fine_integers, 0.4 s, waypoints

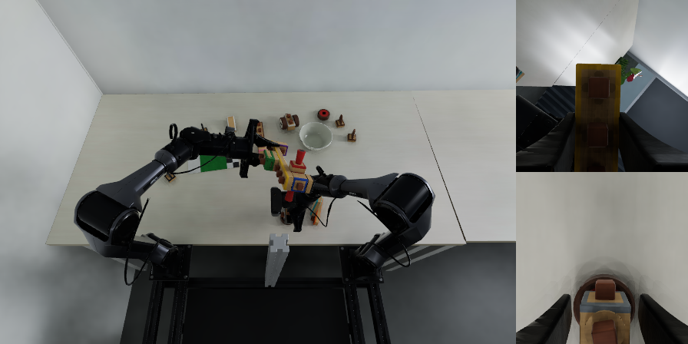R 157 -76 42, -2 27 -96, 100 1 -1, 50. L 252 -13 291, 18 -91 -37, 61 -19 77, 31. Camera -170 16 934, 48 1 -88, 2 -100 0
15747,-7645,4250,-20556,-20812,-2668,4994,25175,-1292,29118,18083,7498,-2671,3115

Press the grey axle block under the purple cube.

15538,-8003,3913,-20640,-20840,-2597,5020,25165,-1288,29130,18098,7502,-2675,0
